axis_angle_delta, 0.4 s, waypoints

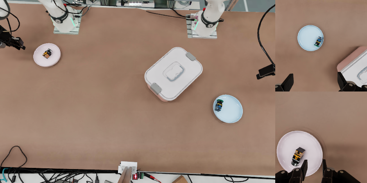R 293 -705 148, -2 16 -99, -4 -99 -16, 34. L 572 575 425, -5 -4 -100, 8 -100 4, 89. Camera 860 33 1052, -31 0 -95, -3 100 1

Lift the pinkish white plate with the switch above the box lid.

right position: -2.7 -0.2 -8.6; rotation: 0.25 -0.79 0.56 1.8
